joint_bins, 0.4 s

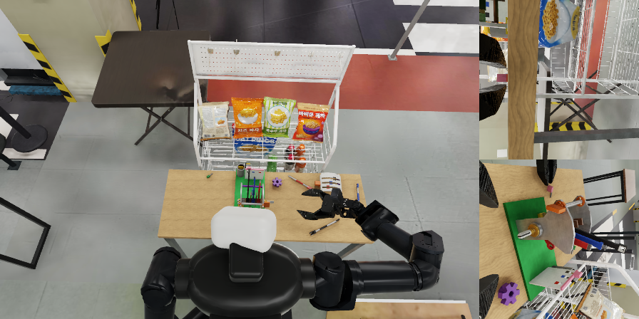R joints 126 -92 -83 -102 -53 -22 36, 368 -252 146, 32 83 -46, 93 -36 1, 80. L joints 32 9 -41 -98 178 17 -55, 289 73 17, 93 21 -29, -22 97 -1, 25. Camera -112 20 1347, 50 -1 -86, 0 -100 1

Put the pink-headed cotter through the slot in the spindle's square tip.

128 128 128 128 128 128 128 219 128 122 136 130 127 127 137 72
